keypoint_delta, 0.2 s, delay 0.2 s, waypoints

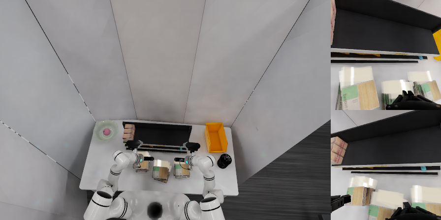R 93 1211 425, -41 85 33, 91 40 10, 0. L -77 1213 431, 44 85 29, 90 -40 -18, 0. Camera 1416, 1 83 56, 100 -1 0

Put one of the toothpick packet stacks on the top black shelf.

R478539469501501499501501499 L493537472500500501500499501
